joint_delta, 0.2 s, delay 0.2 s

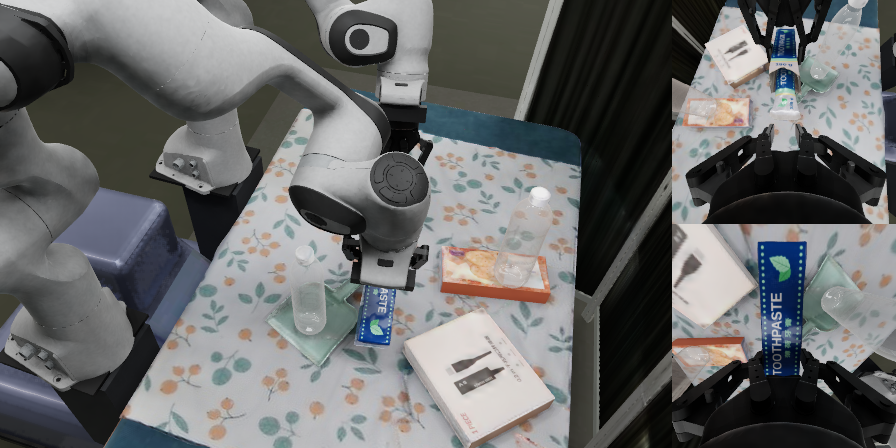R joints -5 8 27 -134 28 140 34, 460 -11 141, -10 35 -93, -98 -19 4, 51. L joints -20 -11 15 -152 -38 143 59, 429 153 173, 9 -43 -90, -98 -20 -1, 35. Camera 584 -611 903, -22 64 -74, 94 33 0

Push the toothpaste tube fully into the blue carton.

R500500500500500500500499 L500501510504511487505481
